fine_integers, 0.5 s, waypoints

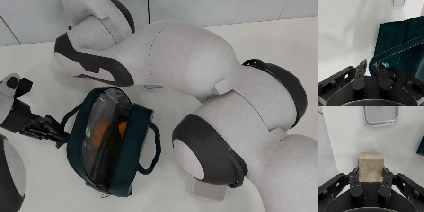R 620 129 49, -2 1 -100, -99 10 2, 52. L 399 241 80, -27 -65 -71, -11 -71 70, 24. Camera 99 20 1017, 35 -4 -93, -11 -99 0
62041,12861,4912,20980,-23195,-304,5215,39942,24101,8000,23573,-2644,-2777,2436

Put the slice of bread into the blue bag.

62784,12960,4466,21182,-23212,68,1205,39915,24126,8016,23576,-2656,-2782,2430
